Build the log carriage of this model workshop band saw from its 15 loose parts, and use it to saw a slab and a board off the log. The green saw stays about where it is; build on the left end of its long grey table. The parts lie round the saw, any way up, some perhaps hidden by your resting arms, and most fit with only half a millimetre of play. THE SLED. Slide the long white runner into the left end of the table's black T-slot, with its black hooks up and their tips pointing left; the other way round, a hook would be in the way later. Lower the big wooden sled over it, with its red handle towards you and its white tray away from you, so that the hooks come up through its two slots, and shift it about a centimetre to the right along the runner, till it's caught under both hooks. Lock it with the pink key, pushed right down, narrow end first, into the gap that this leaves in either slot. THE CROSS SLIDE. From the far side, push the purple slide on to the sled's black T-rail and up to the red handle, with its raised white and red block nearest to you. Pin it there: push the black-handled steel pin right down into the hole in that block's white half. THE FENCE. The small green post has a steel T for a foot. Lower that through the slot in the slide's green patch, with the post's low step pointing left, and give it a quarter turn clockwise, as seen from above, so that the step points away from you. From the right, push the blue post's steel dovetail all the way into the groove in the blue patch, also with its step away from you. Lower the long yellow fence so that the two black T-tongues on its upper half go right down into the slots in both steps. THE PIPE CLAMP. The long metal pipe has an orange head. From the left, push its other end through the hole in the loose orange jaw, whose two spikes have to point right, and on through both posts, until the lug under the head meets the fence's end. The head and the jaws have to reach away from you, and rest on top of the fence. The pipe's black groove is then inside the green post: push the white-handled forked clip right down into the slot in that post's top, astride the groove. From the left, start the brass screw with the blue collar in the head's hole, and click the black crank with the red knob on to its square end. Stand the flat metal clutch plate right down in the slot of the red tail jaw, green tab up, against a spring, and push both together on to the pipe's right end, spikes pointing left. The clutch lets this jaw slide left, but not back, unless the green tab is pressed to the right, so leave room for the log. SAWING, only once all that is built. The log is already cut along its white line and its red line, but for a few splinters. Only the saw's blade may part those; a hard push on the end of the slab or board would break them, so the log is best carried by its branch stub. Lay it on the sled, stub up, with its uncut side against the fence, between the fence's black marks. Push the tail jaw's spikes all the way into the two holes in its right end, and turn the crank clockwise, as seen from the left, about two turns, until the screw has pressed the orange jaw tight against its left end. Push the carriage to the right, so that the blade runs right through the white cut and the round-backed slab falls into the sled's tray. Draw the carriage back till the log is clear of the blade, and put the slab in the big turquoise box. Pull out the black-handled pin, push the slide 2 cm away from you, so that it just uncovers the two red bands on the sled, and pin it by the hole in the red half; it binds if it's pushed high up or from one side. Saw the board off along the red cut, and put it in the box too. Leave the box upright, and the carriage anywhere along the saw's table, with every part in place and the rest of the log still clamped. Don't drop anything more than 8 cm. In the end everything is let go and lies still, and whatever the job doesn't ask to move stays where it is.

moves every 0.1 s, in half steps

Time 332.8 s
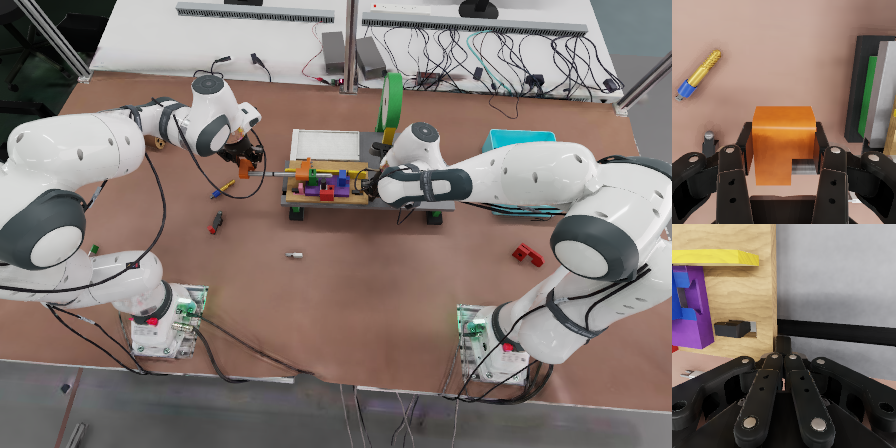C567 R533747379475597501597525498001e610617302 L434733401502600505600498498045e384612302

R504504496 L524502499
R502502496 L522502499
R502502496 L522500499
R502502498 L522500499
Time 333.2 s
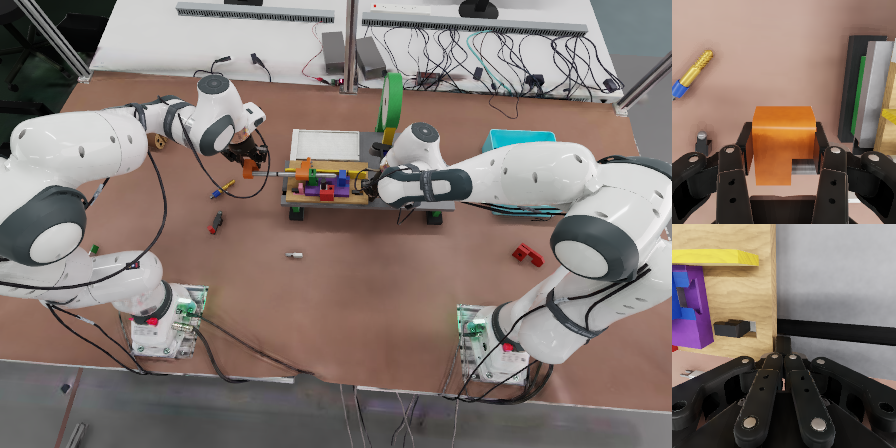C567 R533747379475597501597525498001e610617302 L437733401502600505600498498045e384612304

R502502498 L518500497
R502502498 L514502497
R502502498 L510502498
R502502498 L506500500
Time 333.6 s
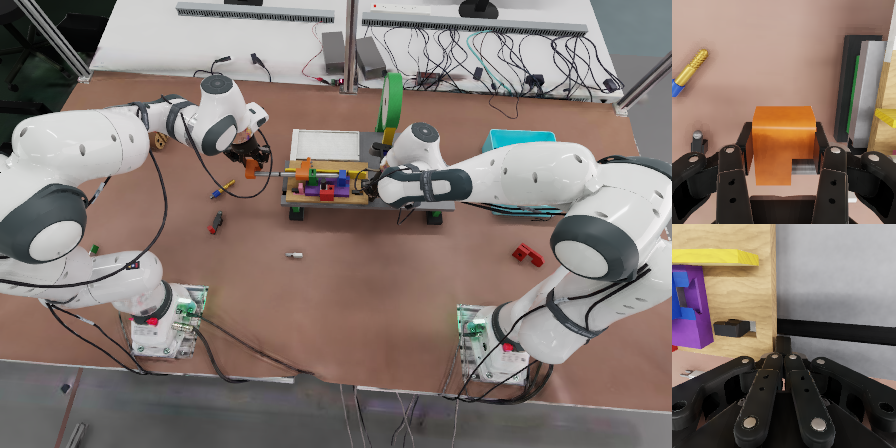C567 R533747379475597501597525498001e610617302 L438733400502600505600498498045e384612305

R502502498 L506500500
L504500500
L504500498
L504500498
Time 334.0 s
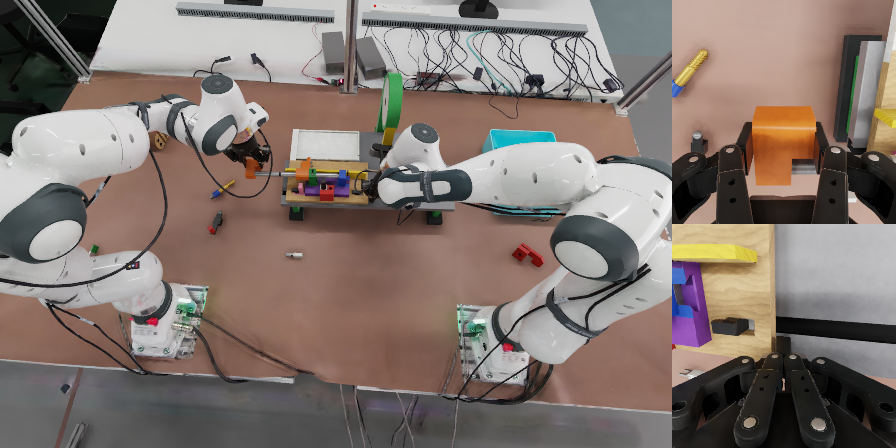C567 R533748378475597500597525498001e610617302 L438733400502600505600498498045e384612305

L504500498
R502498504 L504500498
R502498504 L504500498
R502498504
R502498504
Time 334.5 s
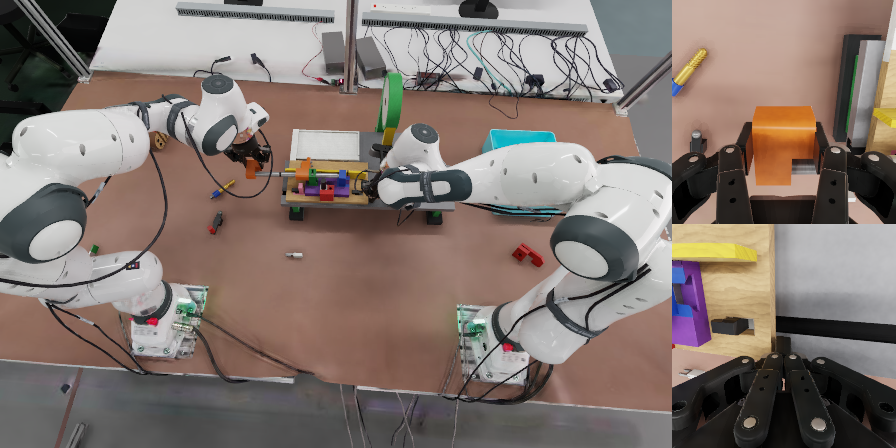C567 R533748378475597500597525498001e610617302 L439733400502600505600498498045e384612305

R502498504
R502498504
R502498504
R502498504
R502498504 L500500502
R502498504 L500500502500502500490
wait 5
L502500500
L508500500
L512500499
L518502499
